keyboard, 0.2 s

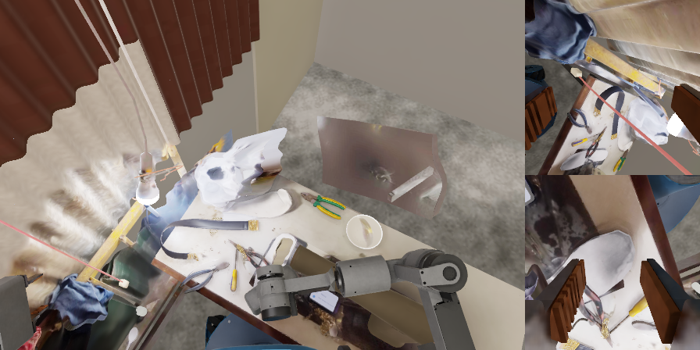R 11 1049 147, 2 100 -4, -82 0 -57, 32. L -521 836 129, 1 84 55, -10 -55 83, 68. Camera 1198, -1 89 45, 100 2 0

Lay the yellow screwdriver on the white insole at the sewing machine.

R> a40 f29 w9 e12 j3 x1
